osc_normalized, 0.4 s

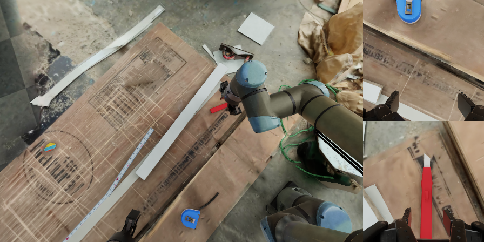R 501 -308 52, 0 0 -100, -92 39 0, 52. L 424 262 172, 0 0 -100, -47 88 0, 87. Camera 484 -23 842, 12 -12 -99, -70 -71 0

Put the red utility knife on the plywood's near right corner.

[-0.318, -0.150, 0.485, 0.000, 0.000, 0.000, -0.19, 0.000, 0.000, 0.000, 0.000, 0.000, 0.000, -0.99]
